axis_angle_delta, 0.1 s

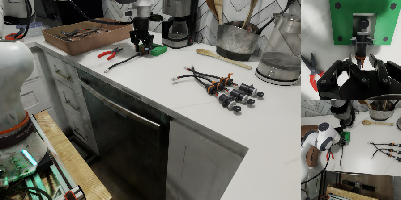R 631 135 24, -4 -1 -100, 15 -99 0, 50. Camera 37 -607 392, 54 61 -58, 75 -67 -2

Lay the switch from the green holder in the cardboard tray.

position: 0.7 0.1 -0.5; rotation: 0.32 -0.95 -0.04 2.3; gripper: 5.1
